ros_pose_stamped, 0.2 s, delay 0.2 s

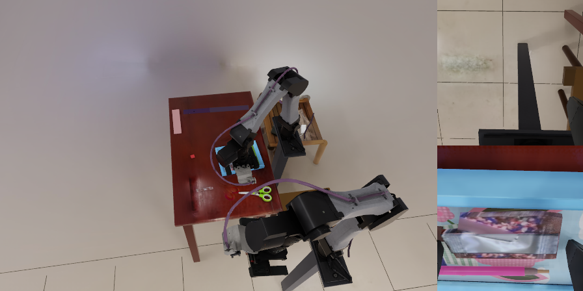R 249 -148 17, -3 -4 -100, 99 10 -3, 83. L 276 310 297, 43 3 -90, 1 -100 -2, 86. Camera 411 487 1076, -7 -56 -82, -99 13 0
right_pose: {position: {x: 0.2491, y: -0.1479, z: 0.0166}, orientation: {x: 0.670, y: 0.742, z: -0.023, w: 0.001}}
right_gripper: {position: 0.0829}
left_pose: {position: {x: 0.2764, y: 0.3099, z: 0.2968}, orientation: {x: -0.975, y: -0.002, z: -0.223, w: 0.012}}
left_gripper: {position: 0.0862}

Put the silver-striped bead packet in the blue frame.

right_pose: {position: {x: 0.2565, y: -0.1491, z: 0.0457}, orientation: {x: 0.663, y: 0.749, z: -0.010, w: 0.001}}
right_gripper: {position: 0.0780}
left_pose: {position: {x: 0.2762, y: 0.3097, z: 0.2967}, orientation: {x: -0.975, y: -0.002, z: -0.223, w: 0.013}}
left_gripper: {position: 0.0867}
